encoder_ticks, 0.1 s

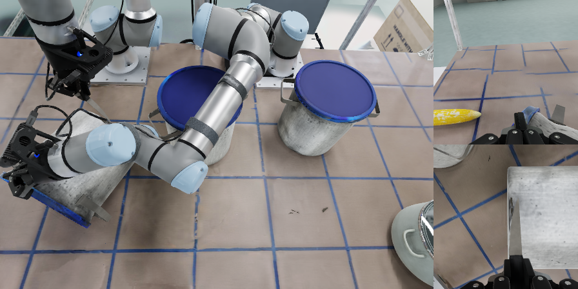R joints 89 -96 98 -92 -99 -64, 451 -297 321, -2 -15 -99, 89 -45 5, 17. L joints -122 -155 -33 -35 42 38, 655 -427 268, 3 -89 -45, -100 0 -5, 0. Camera 867 4 795, -49 6 -87, 2 100 6
3058,956,3167,1004,923,1319,17,664,288,1675,1651,2526,2475,0

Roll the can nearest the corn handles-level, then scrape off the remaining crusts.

3117,998,3132,1032,827,1384,0,664,286,1673,1647,2529,2475,0
